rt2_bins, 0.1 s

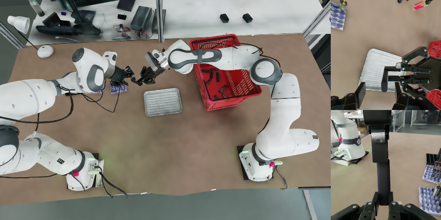R 432 153 227, -34 79 -50, 92 40 0, 20. L 410 200 285, 20 -44 -88, 36 -80 48, 52. Camera -175 15 1166, 41 -1 -91, -5 -100 -1

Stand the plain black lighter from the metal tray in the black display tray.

0 128 128 128 128 128 128 255 128 128 127 128 128 128 104
